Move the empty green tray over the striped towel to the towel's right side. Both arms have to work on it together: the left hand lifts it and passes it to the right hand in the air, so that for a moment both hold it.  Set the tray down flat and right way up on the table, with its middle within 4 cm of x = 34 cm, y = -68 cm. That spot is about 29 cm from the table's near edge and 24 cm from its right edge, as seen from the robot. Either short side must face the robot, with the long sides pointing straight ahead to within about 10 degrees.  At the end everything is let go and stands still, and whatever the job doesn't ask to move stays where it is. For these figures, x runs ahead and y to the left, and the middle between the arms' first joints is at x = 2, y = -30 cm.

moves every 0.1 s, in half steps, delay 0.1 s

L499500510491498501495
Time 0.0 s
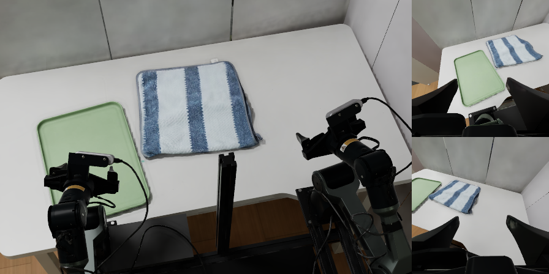C558 R567785436464553577587488548100 L430787404502559581599507493100

L495498522481498500495
L489498539469498498490
L484496554464496494492
L474500567463494490488
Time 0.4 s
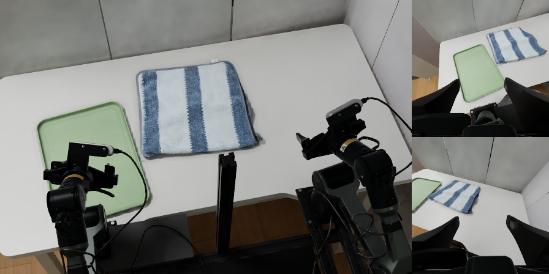C558 R567785436464553577587488548100 L429788408501570572600506493090

L465504575462494487491
L455514572468494483487
L450518570473498480491
L461518554480500483500
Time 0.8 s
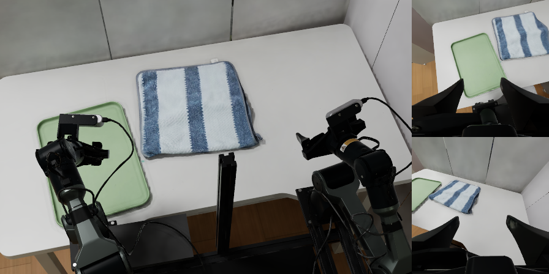C558 R567785436464553577587488548100 L421790420505586551600496497071

L456522549483496482490
L449530546484494480490
L444534547484492478500
L441540544486492479492
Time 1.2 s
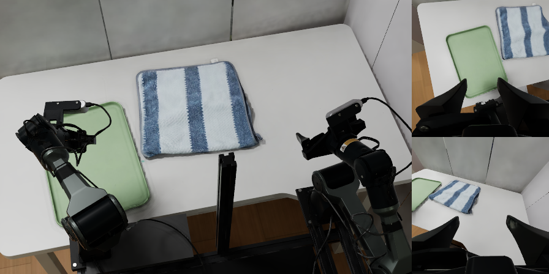C558 R567785436464553577587488548100 L415794426513590541599486500062

L441544539489492477492
L437548536490492478500
L458532526497494484500
L458534520499492485492
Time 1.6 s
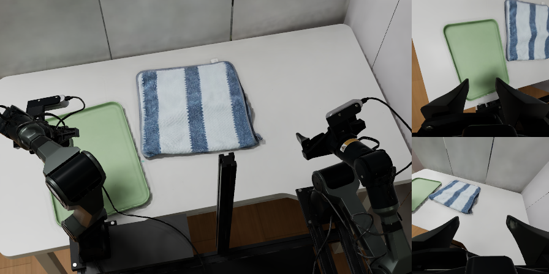C558 R567785436464553577587488548100 L406803431523591533596473506054

L453542516497492482492
L444554517494490479500
L460538514497492484500
L461540510499492485492
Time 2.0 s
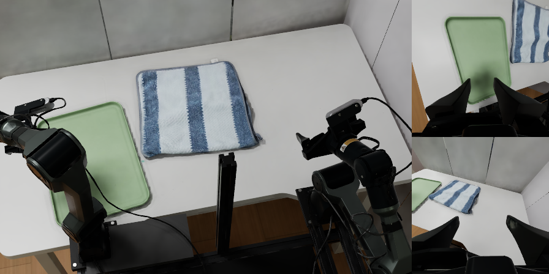C558 R567785436464553577587488548100 L397811433532590530592463512047

L458548507500490481492
L450562505499488478500
L463542505501492485500
L466544501502492486493
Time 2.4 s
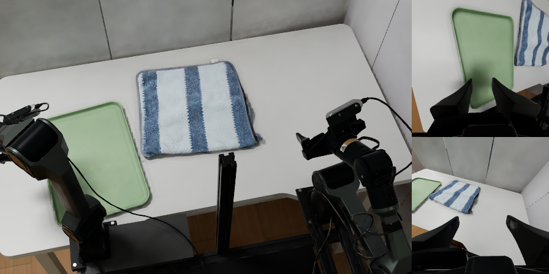C558 R567785436464553577587488548100 L392819433539587530588455517039

L467546498502490486493
L468550496503490484500
L470544496502490486500
L477530499503492491500
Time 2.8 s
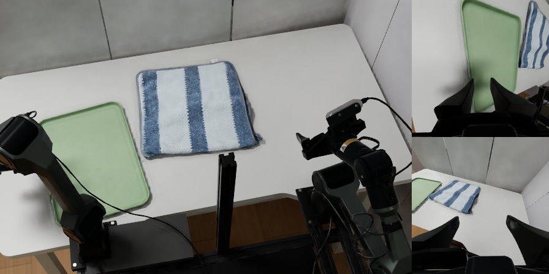C558 R567785436464553577587488548100 L387827432544584532583448521032

L483524501503494492500
L485520499503494492500
L487518500503494492500
L487516500502494494500
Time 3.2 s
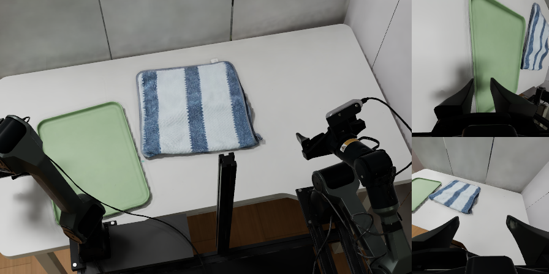C558 R567785436464553577587488548100 L384832431548582533579444524032

L489514501504496495500
L489514501504496495500
L490514499504496495500
L490512499501496496500
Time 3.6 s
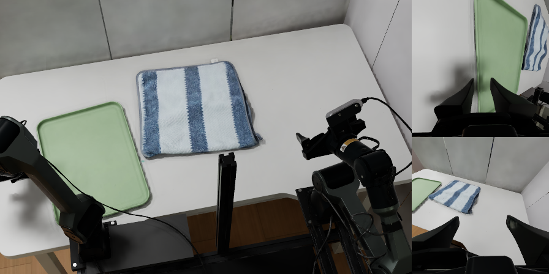C558 R567785436464553577587488548100 L384835431549580534578442525032

L493506502
L494502504
L495500503
L497500503
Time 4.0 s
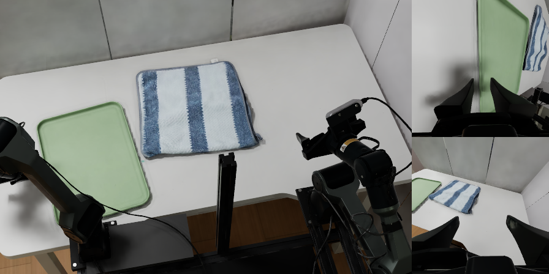C558 R567785436464553577587488548100 L383836430550580534577442525032

L497500503
hold
hold
hold
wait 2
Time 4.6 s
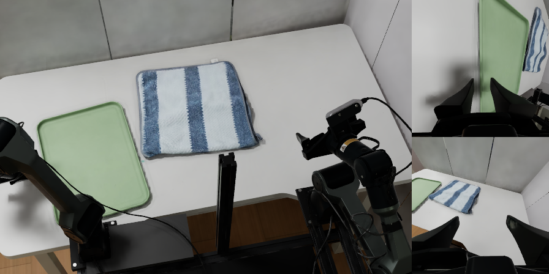C558 R567785436464553577587488548100 L382836431549580535577441526032

hold
L510514508502500501492
L516526514502500501492
L522532516
L525532513
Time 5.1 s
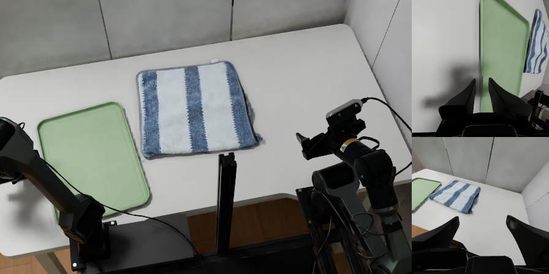C558 R567785436464553577587488548100 L383839432549579536577441526025

L524526510
L520522509
L517520506
L515516505
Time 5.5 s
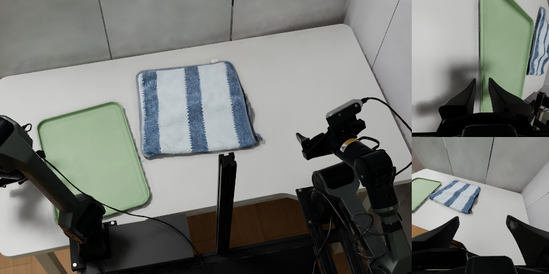C558 R567785436464553577587488548100 L385842434548580537577441526025

L518516504499502497494
L518516504499502497494
L514514502499502497494
L511510499
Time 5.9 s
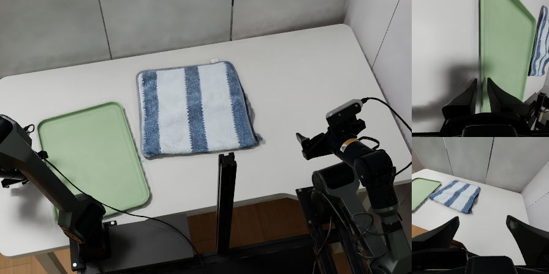C558 R567785436464553577587488548100 L386844435549579537576441526018

L509506499498502499495
L509504499
L509502499
L509502499
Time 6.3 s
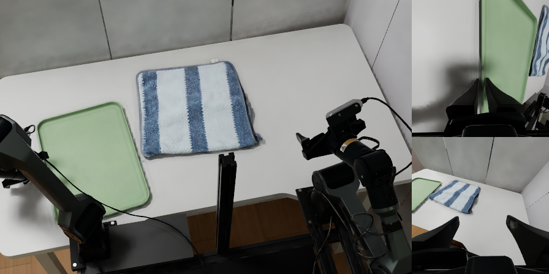C558 R567785436464553577587488548100 L386845435549579536576441526013

L509502499
L507502498
L505502497498500499487
L503500499500500500487
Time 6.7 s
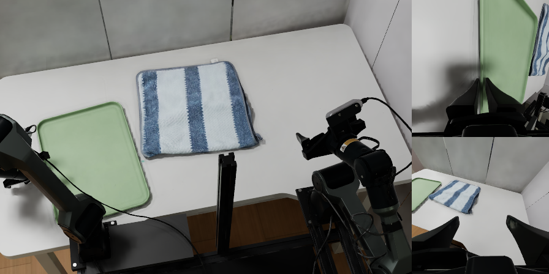C558 R567785436464553577587488548100 L387845435549579536576441526009

L503500499500500500495
L502500501500500500495
L502500501500500500495
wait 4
R485500506493496502495 L500476500
R470502509487492502495 L499452502
R453502516480486504490 L499426504
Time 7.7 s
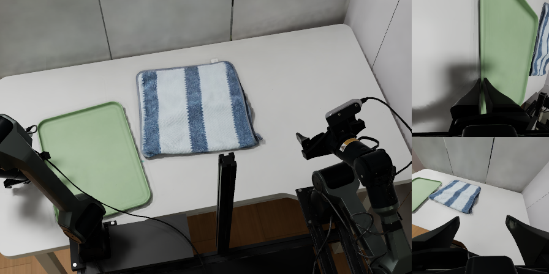C558 R565786436463555575586490550096 L387844435548581535578443526006

R444500522475484506492 L504406506
R451498522479486508500 L508410507503500492495
R450498524479490508492 L531416514503502491495
R447500527478490510492 L550420521501504492495
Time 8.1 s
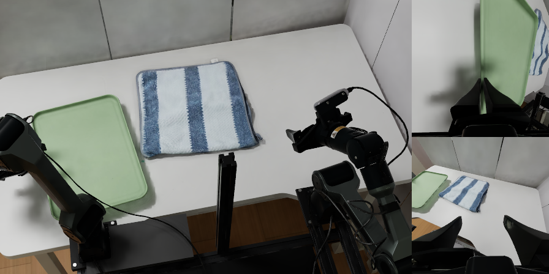C558 R558787439457563565583499556086 L387834435546581535578444527006

R451500526479490508500 L556428523501504492495
R453502529480492510491 L570448523501504490495
R456504532480494510491 L582468525501504490495
R453506533477496511500 L589478530501504490495
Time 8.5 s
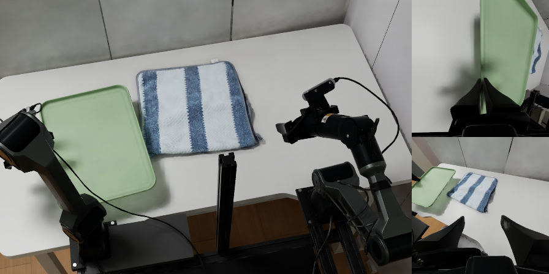C558 R550788443449569552579512561073 L397826439548581533579443524006

R455508536477500513492 L589482536503502491495
R458512539477500511492 L584482538504500493495
R458514539477500513500 L584484540504500493495
R472508529484500510500 L555484531504498495495
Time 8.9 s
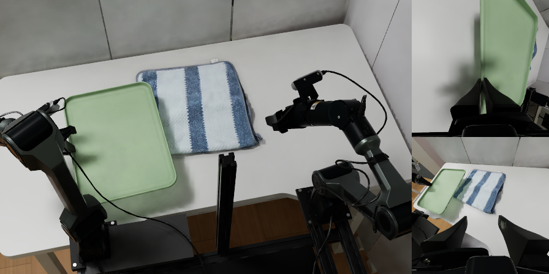C558 R543789447445572543578525558065 L409826443551580531579442522006

R475510532485502508492 L555484531504498495495
R473516537482504509492 L563482533504498495495
R468522544480504510500 L578482538504500493495
R477514532487504508500 L558482530504498493495
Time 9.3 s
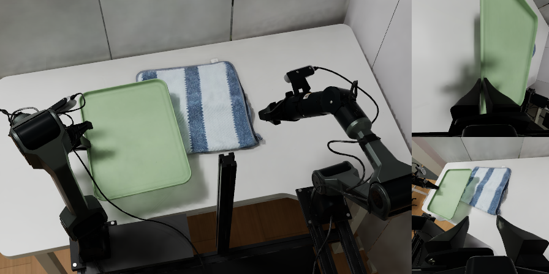C558 R538793453442574534577536553057 L421826447551580530579442520006

R479516533487506508492 L558482530504498493495
R479524539482508509492 L565482534504498493495
R474532546480508510500 L577482540504500493495
R482522534487506508500 L557482531504498493495
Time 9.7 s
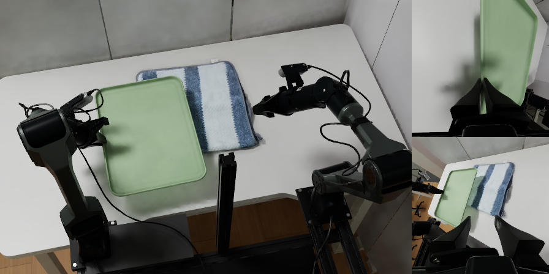C558 R534796458439574529577545546050 L432826451553580529579441518006

R484524535487508506492 L559482532504498493495
R485532539483510507492 L566484535504498495495
R483540545479512508500 L579484541504500495495
R489528534485508506500 L556482533503498492495
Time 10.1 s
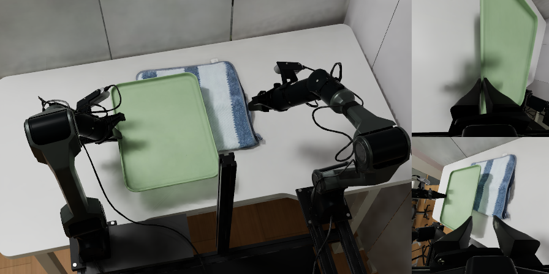C558 R532802464438575524577552536042 L442826454553580529579442517006

R490530530488508504492 L552482534503498492495
R492534531488510504492 L551482538504498493495
R491538533486510504500 L552482540504498493495
R494534530488510504500 L549480537504498493495
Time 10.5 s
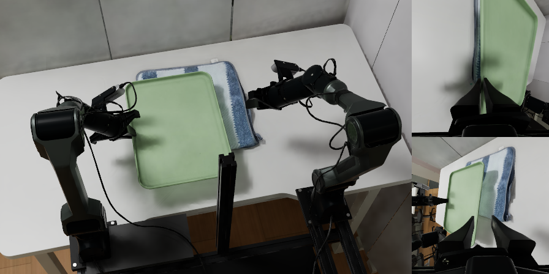C558 R530807468438575521578557528034 L451827457554580527579441516006

R496526524491506503500 L537480533504498493495
R498522520493506502495 L530480531504496493495
R497520516493506502495 L524480529504496493495
R498520514493504502500 L520478528504496495495
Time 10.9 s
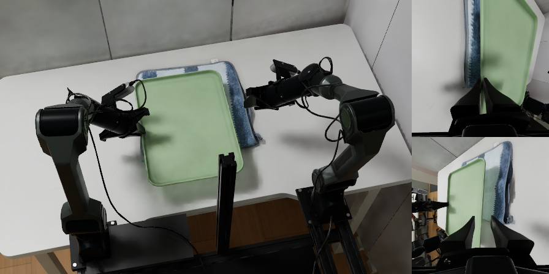C558 R529811471438575520578559521030 L455827458555579527579441515006

R498518514494504500500 L518478527504498495495
R500518513496504501500 L518478527504498493495
R500518513496504501500 L519480525506498496495
R499516510 L518480523506498496495
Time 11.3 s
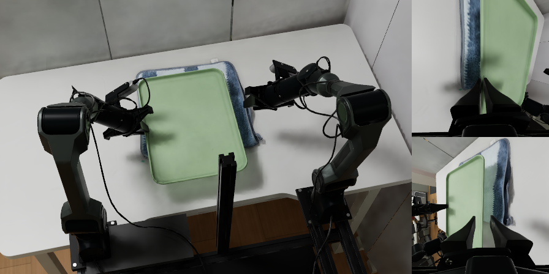C558 R529814473438576520578560518030 L458827459555579527579441515006

R499512508 L513478523506498494495
R500506506 L509478524504496493495
R501504504 L507476523504496493495
R501504504 L506476521504498493495
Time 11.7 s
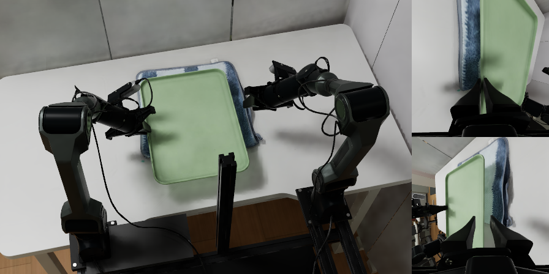C558 R529815473438576520578560517030 L459827460555579527579441515006

R501504504 L506476521506498496495
R501504503 L506478521506498496495
L506480515504498495495
L506486508
